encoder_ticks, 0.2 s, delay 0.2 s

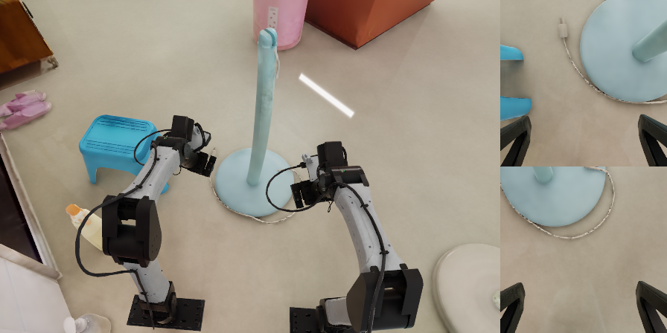R joints 8 83 74 -59 -5 -10, 324 -167 304, 35 14 -93, 34 -94 -1, 97. L joints -3 103 84 -45 5 13, 435 196 263, 44 -10 -89, -29 -96 -3, 98. Camera -101 -10 1056, 56 3 -83, 7 -100 1
2141,2994,2894,1372,1992,1930,97,2016,3219,3002,1539,2099,2199,98

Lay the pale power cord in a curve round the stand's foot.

2141,2994,2894,1372,1992,1930,98,2009,3180,3007,1518,2125,2191,98
